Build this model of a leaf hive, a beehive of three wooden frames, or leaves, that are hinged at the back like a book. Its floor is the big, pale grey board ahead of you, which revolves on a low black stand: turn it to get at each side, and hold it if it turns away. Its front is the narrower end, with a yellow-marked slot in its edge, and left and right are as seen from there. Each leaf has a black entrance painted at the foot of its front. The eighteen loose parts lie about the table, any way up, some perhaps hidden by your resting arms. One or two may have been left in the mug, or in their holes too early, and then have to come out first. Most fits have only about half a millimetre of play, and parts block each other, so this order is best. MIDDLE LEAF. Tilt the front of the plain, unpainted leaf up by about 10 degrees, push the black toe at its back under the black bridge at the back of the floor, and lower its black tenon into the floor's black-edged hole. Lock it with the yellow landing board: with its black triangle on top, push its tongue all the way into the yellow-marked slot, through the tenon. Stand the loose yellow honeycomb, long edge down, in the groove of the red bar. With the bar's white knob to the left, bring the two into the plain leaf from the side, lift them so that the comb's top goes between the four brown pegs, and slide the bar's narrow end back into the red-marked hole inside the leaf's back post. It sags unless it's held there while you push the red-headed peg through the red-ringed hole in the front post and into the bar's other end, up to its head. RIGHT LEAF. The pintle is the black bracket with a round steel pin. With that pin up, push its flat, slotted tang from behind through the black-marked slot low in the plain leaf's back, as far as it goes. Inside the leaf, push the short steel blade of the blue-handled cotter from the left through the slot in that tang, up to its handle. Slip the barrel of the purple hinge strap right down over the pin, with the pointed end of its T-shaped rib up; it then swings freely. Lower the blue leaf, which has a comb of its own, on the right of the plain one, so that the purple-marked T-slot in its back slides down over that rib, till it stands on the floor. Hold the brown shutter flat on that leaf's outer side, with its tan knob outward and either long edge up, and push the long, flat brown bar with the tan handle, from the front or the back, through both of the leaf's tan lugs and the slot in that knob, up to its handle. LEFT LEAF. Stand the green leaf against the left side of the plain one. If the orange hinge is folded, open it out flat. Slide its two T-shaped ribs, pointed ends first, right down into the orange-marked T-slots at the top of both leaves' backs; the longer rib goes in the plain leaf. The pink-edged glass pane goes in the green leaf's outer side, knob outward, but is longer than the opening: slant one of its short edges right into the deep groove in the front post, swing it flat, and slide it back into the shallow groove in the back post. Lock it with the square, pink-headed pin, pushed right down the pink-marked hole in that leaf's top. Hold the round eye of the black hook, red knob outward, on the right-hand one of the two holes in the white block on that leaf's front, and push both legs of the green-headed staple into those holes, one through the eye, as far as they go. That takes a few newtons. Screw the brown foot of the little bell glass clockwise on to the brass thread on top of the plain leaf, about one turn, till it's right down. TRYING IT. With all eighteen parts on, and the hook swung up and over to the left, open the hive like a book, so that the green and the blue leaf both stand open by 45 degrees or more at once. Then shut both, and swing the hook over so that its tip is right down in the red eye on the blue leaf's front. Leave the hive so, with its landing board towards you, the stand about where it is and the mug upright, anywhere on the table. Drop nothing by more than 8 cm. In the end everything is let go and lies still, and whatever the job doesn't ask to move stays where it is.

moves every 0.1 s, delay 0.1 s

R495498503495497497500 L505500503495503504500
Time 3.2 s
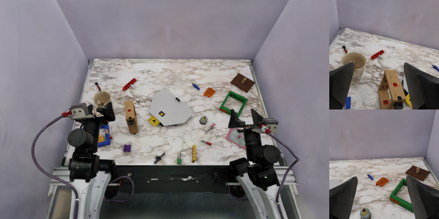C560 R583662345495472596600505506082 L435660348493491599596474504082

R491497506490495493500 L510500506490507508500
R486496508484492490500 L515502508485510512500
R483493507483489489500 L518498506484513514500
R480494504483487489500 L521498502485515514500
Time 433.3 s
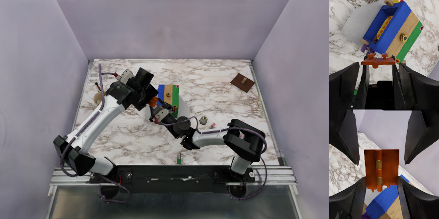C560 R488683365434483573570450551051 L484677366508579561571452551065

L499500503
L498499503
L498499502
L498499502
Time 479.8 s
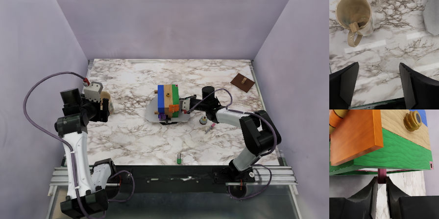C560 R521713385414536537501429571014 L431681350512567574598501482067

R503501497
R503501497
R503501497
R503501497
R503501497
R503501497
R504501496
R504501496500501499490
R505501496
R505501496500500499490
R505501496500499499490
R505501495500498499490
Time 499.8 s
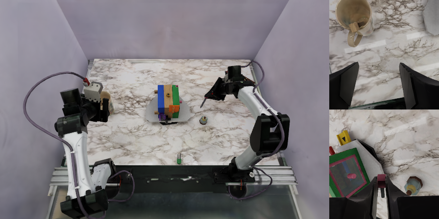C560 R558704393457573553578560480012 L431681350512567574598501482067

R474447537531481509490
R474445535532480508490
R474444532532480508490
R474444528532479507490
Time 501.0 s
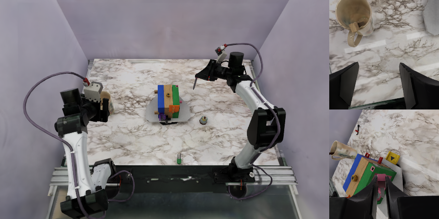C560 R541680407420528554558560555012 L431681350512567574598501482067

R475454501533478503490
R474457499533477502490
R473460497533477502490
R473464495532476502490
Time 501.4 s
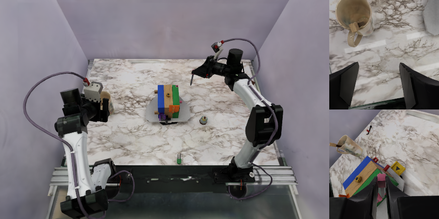C560 R535674408411516543545547576012 L431681350512567574598501482067

R473468493532476502490
R474472491531476502490
R474474490531477502490
R472481488530476502490
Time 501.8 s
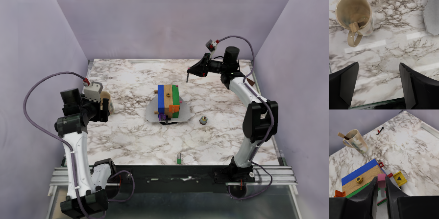C560 R528671406404507527528530591012 L431681350512567574598501482067

R471487487528476502490
R477488490523481501490
R480490490521483502490
R483489491519484502490
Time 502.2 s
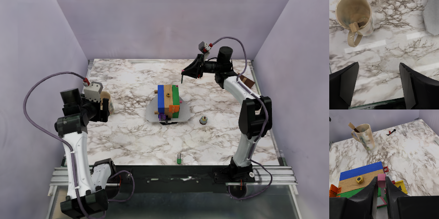C560 R521673403401504510510516598012 L431681350512567574598501482067

R484489491518485502490
R487492494515488502490
R491494495512492502490
R494495497510495502490
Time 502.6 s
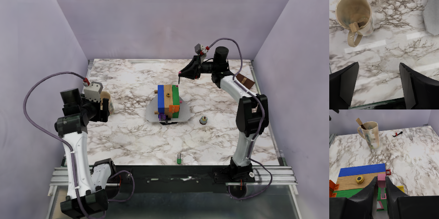C560 R518674401400502499500507600012 L431681350512567574598501482067

R496497498508496502490
R496501498507497501490
R496505498505497501490
R496506498503497501490
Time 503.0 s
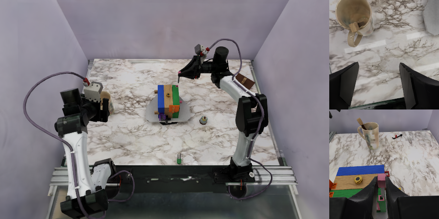C560 R518674401400501498498501600012 L431681350512567574598501482067

R496504498502497501490
R496502498502498501490
R496499497
R497499497
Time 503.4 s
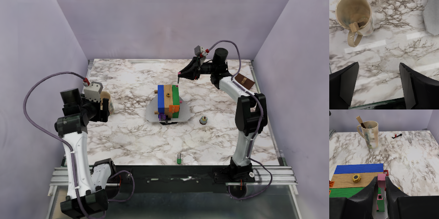C560 R518675401400501498498500600012 L431681350512567574598501482067

R497498497
R497498497
R497499498
hold
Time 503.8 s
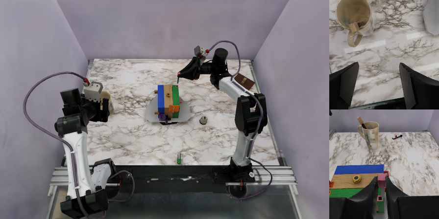C560 R517675401400500497497499600012 L431681350512567574598501482067

hold
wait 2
R501502499
R501503498500500499490
R501504497
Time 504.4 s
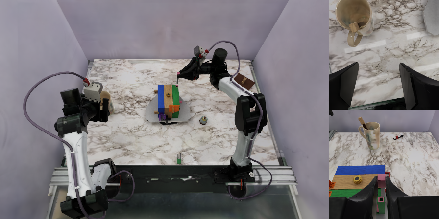C560 R517675400400500496496499600012 L431681350512567574598501482067

R501504496
R501505496
R501505497
R501501498
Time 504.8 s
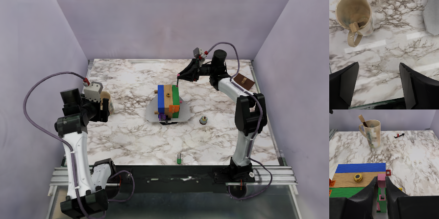C560 R517678400400501496496501600012 L431681350512567574598501482067

R500499498
R500498498
R500498498
R501497499
R500497499
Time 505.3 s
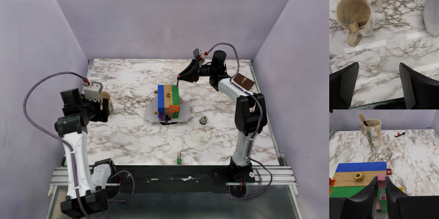C560 R517678400400501496496501600012 L431681350512567574598501482067

R500497499
R500497498
R500497498
R500497498
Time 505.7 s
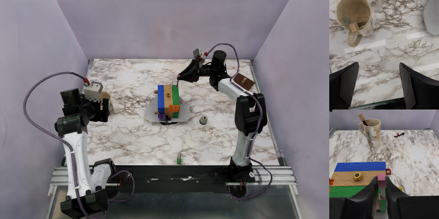C560 R517678400400501496496500600012 L431681350512567574598501482067

R500496499
R501495499
R501495499
R501495499
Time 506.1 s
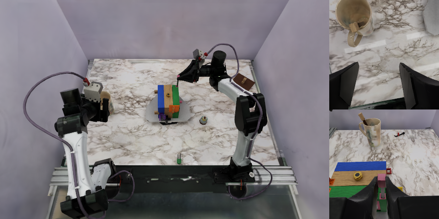C560 R517679400400501496496500600012 L431681350512567574598501482067

R501495499
R501495499
R500495499
R500497500
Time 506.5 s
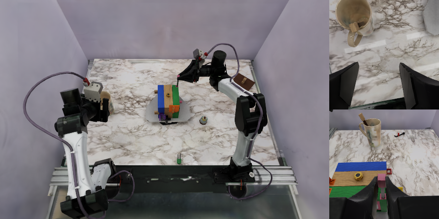C560 R517678399400501496496500600012 L431681350512567574598501482067

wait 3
R499502501
R499503501
R499505501
R499506501
R499508501
R499509501
R499511501
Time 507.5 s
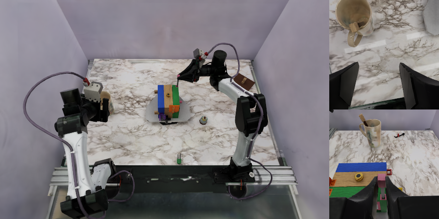C560 R517678399400501496496499600012 L431681350512567574598501482067

R499511502
R499512502
R499512502
R499512502
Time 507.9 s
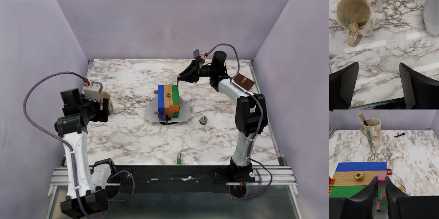C560 R517678399400501496496499600012 L431681350512567574598501482067

R499512502
R499511502
R499511502
R499510503
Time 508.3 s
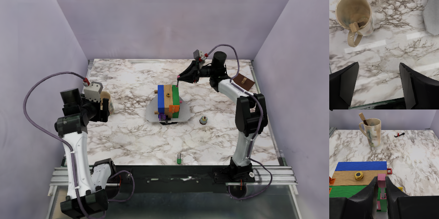C560 R517679399400501496496499600012 L431681350512567574598501482067

R499510503
R499510503
R499510502
R499510502
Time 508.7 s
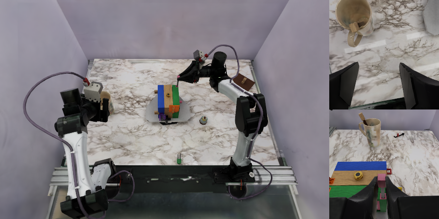C560 R517679399400501496496497600012 L431681350512567574598501482067

R499508502
R499504501
hold
hold
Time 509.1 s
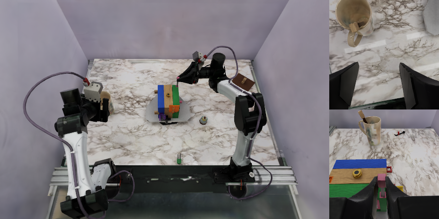C560 R517681399400501496496499600012 L431681350512567574598501482067

hold
R500501500
R500504500
R500506500
R500507500
R500509501
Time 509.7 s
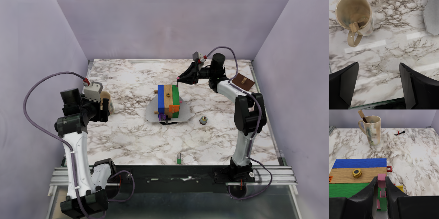C560 R517682399400501496496499600012 L431681350512567574598501482067

R500511501
R500510501
R500509500
R500508500
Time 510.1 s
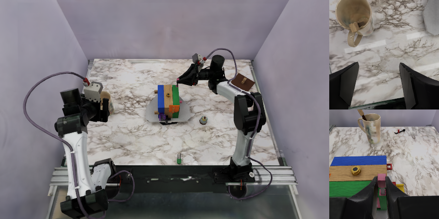C560 R517685399400501496496500600012 L431681350512567574598501482067

R500508500
R500510500
R500511501
R500510500
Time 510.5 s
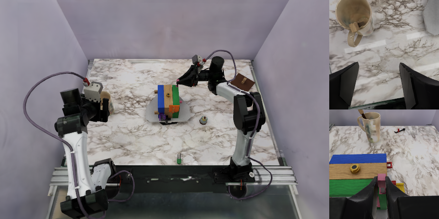C560 R517687399400501496496499600012 L431681350512567574598501482067

R500510500
R500510500
R500509500
R500510500
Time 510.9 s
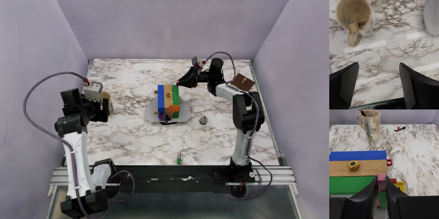C560 R517690399400501497496499600012 L431681350512567574598501482067

R500510500
R500507500
R500507500
R500506500
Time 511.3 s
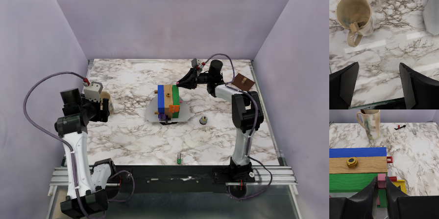C560 R517692399400501497497499600012 L431681350512567574598501482067

R500507500
R500508500
R500506500
R500505500
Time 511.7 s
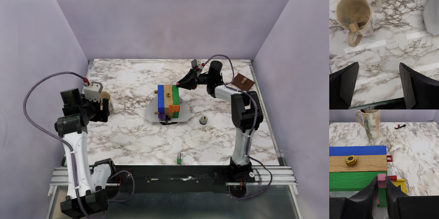C560 R517693399400501496496499600012 L431681350512567574598501482067

R500505500
R500505500
R500505500
R500505500
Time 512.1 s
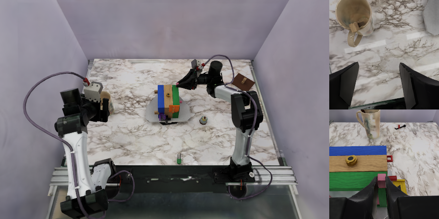C560 R517693399400501496496499600012 L431681350512567574598501482067

R500505500
R500504500
R500504500
R500500500500500500490
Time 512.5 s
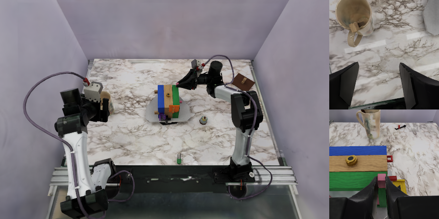C560 R517693399400501496496498600012 L431681350512567574598501482067

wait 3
R500500500500500500518
R500500500500500500518
R500500500500500500516
R500495500
R500495499
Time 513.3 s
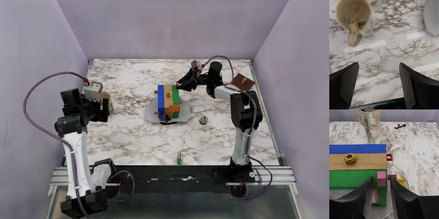C560 R517695399400501496496498600028 L431681350512567574598501482067

R500495499
R500495499
R506496500 L497496514497497500500
R512496500 L494491527494495499500
R516496500 L492486536493493499500
R523496499 L490492542491490499500
R532496499 L491500541490487499500
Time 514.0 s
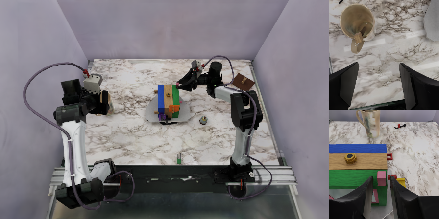C560 R518695399400501496496498600028 L429679360511571569599499485067

R534496499 L493499535491487500500
R534483500503502500500 L494504535490485501500
R529465501507503501500 L494513534488483501500
R520459499509503501500 L495515524489485502500
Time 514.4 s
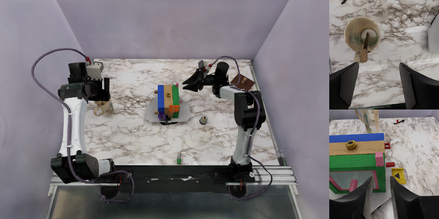C560 R527696401400501499499501600028 L429680373505578563600497495067

R519447497513503502500 L495518518490485502460
R521442496514505502500 L495517514491485504460
R525440497514506502500 L496516516492484504466
R521450497512505501500 L497512513494487504493
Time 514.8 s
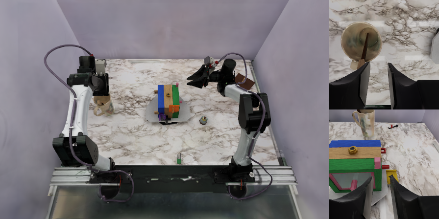C560 R532685402400500503503493600028 L429687380498584554600498506026

R521450495512505501471 L497516511493487504495
R521449494512506501471 L496517510493486506500
R524445493513507502482 L497519513493485507500
R521451493511506501500 L497516510494488506500
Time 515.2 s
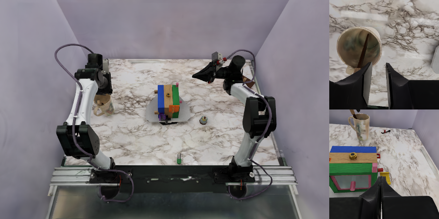C560 R538675401400498508508485598000 L430693384491587548599502516022

R520449490511507502500 L496509504496491505500
R518449486509507502500 L494499500499494504500
R520445484508509503500 L494494499500495503500
R517453488507509503500 L495494499500497503500
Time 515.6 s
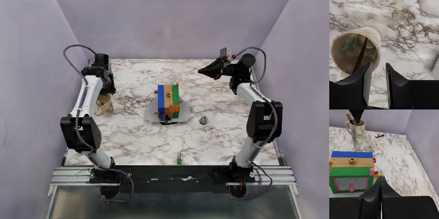C560 R543664399401497512512478597000 L430697385486589544598505521022

R515452485505511504500 L496495499500497502500
R513453483501512506500 L497497499500498502500
R513459484499512506500 L498500498
R512459485496513507500 L499500498
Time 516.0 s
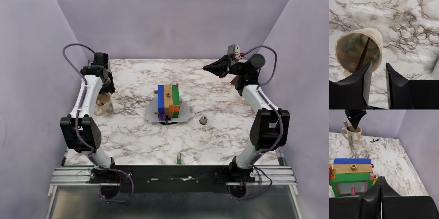C560 R546654394402494519520476595000 L429696385484588544597506523022

R509464486494513508500
R503476487486513510500
R500484488480513512500
R496492490476513513500
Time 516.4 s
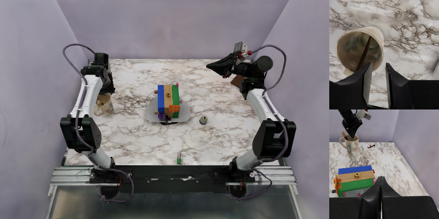C560 R547647390405490529530485594000 L429696385483589543597507523022

R494498491474512513500
R490504492474512512500
R490509493473511511500
R491512494473512510500
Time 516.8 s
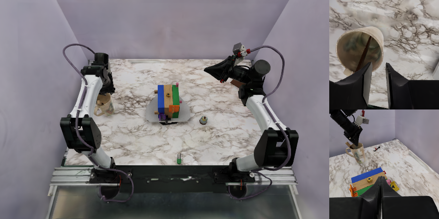C560 R544650387408490539538512592000 L429696385483589543597507523022

R492515493474512510500
R493517493474512509500
R493519491474512508500
R492521491475511506500
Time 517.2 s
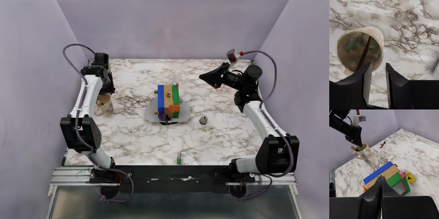C560 R540659384412497548543539581000 L429696385483589543597507523022

R492526490475511505500
R492530489475510503500
R492533488474510502500
R494533486475510501500
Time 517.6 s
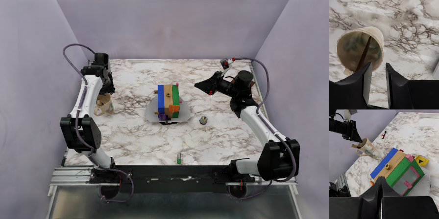C560 R536671380416510554548560564000 L429696385483589543597507523022

R495534484476511500500
R498521488484509500500
R499520488485509500500
R499521487485509499500
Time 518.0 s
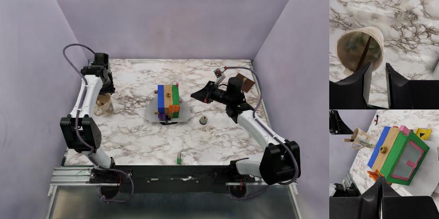C560 R534683375421525555554572545000 L429696385483589543597507523022

R500518488488508499500
R499521485486508498500
R499523485485509497500
R499517488488507498500
